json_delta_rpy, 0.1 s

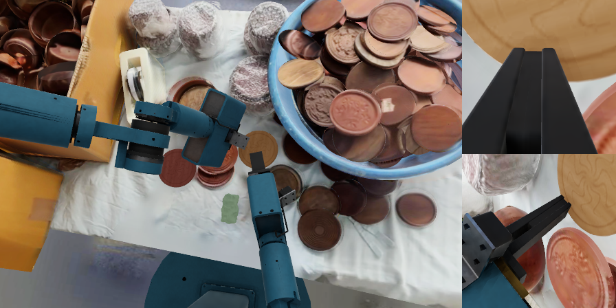R 383 -94 96, 81 24 -54, -52 -16 -84, 72. L 472 -37 20, 16 -33 -93, -91 32 -27, 0. Camera 260 -132 768, 22 14 -96, 12 -99 -12

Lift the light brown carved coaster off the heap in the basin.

{"left": {"position": {"x": -0.6, "y": 0.8, "z": -0.8}, "rotation": {"roll": -0.2, "pitch": 0.0, "yaw": 0.1}}}
